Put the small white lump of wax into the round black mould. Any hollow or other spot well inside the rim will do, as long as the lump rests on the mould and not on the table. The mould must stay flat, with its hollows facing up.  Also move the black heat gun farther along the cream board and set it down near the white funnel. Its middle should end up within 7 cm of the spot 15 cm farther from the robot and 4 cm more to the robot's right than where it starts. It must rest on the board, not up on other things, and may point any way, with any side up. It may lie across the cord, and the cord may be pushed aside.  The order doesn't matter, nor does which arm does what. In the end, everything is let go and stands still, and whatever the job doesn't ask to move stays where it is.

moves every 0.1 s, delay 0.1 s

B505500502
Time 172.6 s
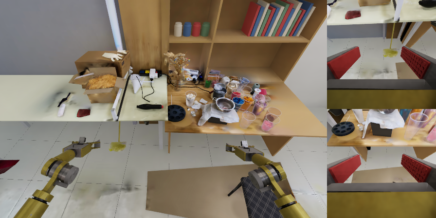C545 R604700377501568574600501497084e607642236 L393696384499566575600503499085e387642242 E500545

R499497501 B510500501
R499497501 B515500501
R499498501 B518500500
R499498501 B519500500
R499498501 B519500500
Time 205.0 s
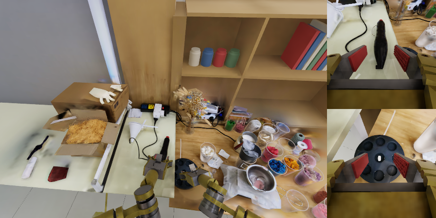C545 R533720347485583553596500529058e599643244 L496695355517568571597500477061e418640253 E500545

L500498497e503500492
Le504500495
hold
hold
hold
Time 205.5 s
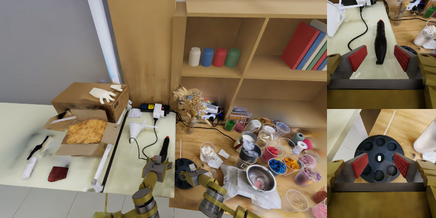C545 R533720347485583553596500529058e599643244 L496695354517569571597501477061e418641250 E500545

hold
hold
hold
hold
hold
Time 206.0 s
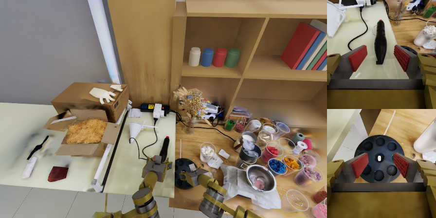C545 R533720347485583553596500529058e599643244 L496695354517568571597500477061e418641250 E500545

hold
hold
hold
hold
hold
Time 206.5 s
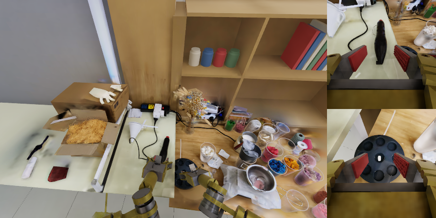C545 R533720347485583553596500529058e599643244 L496695354517568571597500477061e418641250 E500545

done
